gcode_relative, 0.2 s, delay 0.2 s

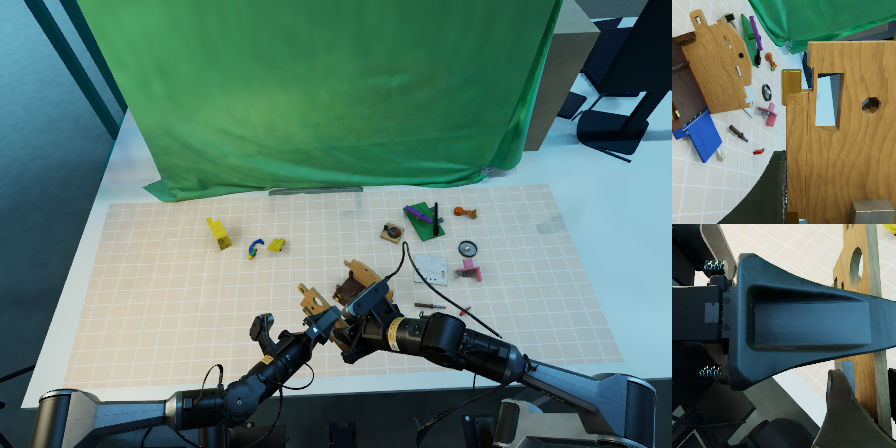R 159 25 274, 33 66 -68, 71 -65 -28, 26. L 180 63 254, 71 -65 -26, 1 -36 93, 85. Camera -112 33 1027, 56 0 -83, -2 -100 -2

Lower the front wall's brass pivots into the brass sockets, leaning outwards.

T1 G91 G1 X0.0 Y0.0 Z0.0 A-0.1 B-0.2 C0.1 S0.0
T2 G91 G1 X0.0 Y0.0 Z0.0 A0.0 B0.0 C0.0 S44.1
